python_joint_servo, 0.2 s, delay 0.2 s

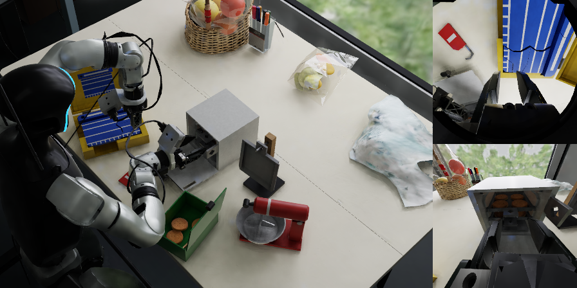R joints -42 -23 62 3 50 -3 -63, 373 -36 74, 98 -3 -17, -3 -100 1, 44. L joints -115 39 -124 38 42 -77 -3, 293 131 72, -9 4 -100, 34 94 0, 28. Camera -203 -794 1200, 42 49 -76, 77 -64 0
right.servo_j([-0.738, -0.409, 1.086, 0.052, 0.866, -0.053, -1.105])
right.gripper.move(0.044)
left.servo_j([-2.006, 0.674, -2.161, 0.658, 0.730, -1.344, -0.046])
left.gripper.move(0.028)

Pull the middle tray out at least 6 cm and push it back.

right.servo_j([-0.733, -0.399, 1.085, 0.046, 0.851, -0.050, -1.097])
left.gripper.move(0.027)
